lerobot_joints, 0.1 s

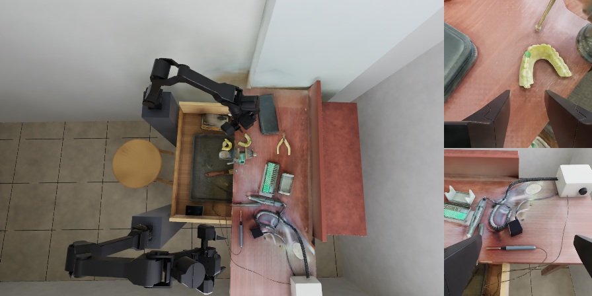R joints 0 69 73 -44 0 0, 351 -313 282, 76 -1 -65, 0 -100 1, 86. L joints -10 114 79 -30 20 36, 443 174 56, 34 -40 -85, -77 -64 -1, 30. Camera 346 -103 1041, -1 18 -98, 100 2 0
{"right_j1.pos": -0.4, "right_j2.pos": 69.5, "right_j3.pos": 73.3, "right_j4.pos": -44.2, "right_j5.pos": 0.1, "right_j6.pos": -0.4, "right_grip.pos": 100, "left_j1.pos": -9.8, "left_j2.pos": 114.0, "left_j3.pos": 79.0, "left_j4.pos": -29.9, "left_j5.pos": 19.5, "left_j6.pos": 36.1, "left_grip.pos": 35}

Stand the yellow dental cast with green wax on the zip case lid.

{"right_j1.pos": -0.4, "right_j2.pos": 69.5, "right_j3.pos": 73.3, "right_j4.pos": -44.2, "right_j5.pos": 0.1, "right_j6.pos": -0.4, "right_grip.pos": 100, "left_j1.pos": -10.4, "left_j2.pos": 113.7, "left_j3.pos": 78.6, "left_j4.pos": -29.5, "left_j5.pos": 19.1, "left_j6.pos": 34.9, "left_grip.pos": 36}
